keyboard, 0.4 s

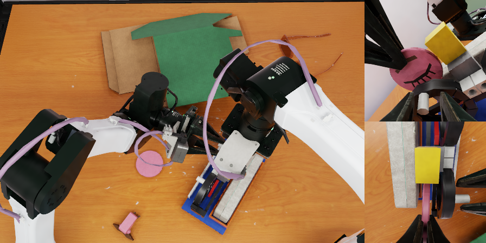R 114 689 240, -6 100 -5, -83 -2 55, 6. L 63 728 255, 90 7 -43, -35 70 -63, 26. Camera 850, -2 92 40, 100 2 0

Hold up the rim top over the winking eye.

R> a1 w1 x6
